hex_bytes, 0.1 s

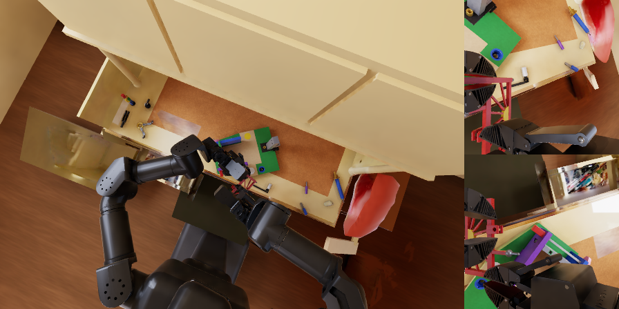R 17 953 -41, -19 92 34, 65 -14 74, 25. L 61 966 29, 53 78 -34, -65 12 -75, 9. Camera 1126, 0 99 12, 100 0 0

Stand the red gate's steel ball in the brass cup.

8058048297F07F17F3BF7800800800800800800FFF
